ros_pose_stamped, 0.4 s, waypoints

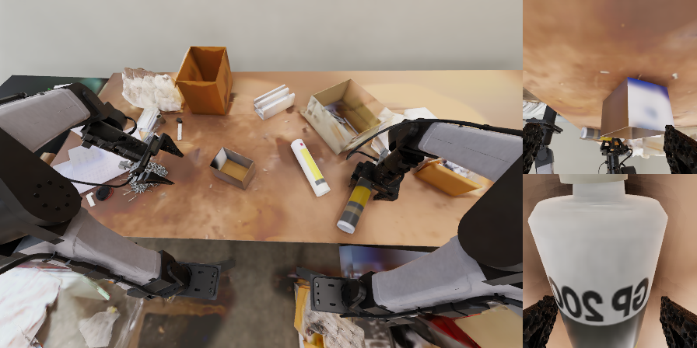R 295 -302 22, -12 8 -99, -51 -86 0, 80. L 289 289 113, -4 -59 -81, 100 -2 -3, 93. Camera 82 0 551, 42 6 -90, 8 -100 -3
right_pose: {position: {x: 0.2950, y: -0.3022, z: 0.0224}, orientation: {x: -0.962, y: 0.261, z: 0.071, w: 0.021}}
right_gripper: {position: 0.0803}
left_pose: {position: {x: 0.2889, y: 0.2886, z: 0.1131}, orientation: {x: 0.677, y: 0.668, z: -0.232, w: 0.207}}
left_gripper: {position: 0.0931}

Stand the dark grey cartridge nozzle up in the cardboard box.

right_pose: {position: {x: 0.2940, y: -0.3019, z: 0.0222}, orientation: {x: -0.962, y: 0.262, z: 0.075, w: 0.020}}
right_gripper: {position: 0.0188}
left_pose: {position: {x: 0.2875, y: 0.2977, z: 0.1157}, orientation: {x: 0.671, y: 0.682, z: -0.209, w: 0.203}}
left_gripper: {position: 0.0940}
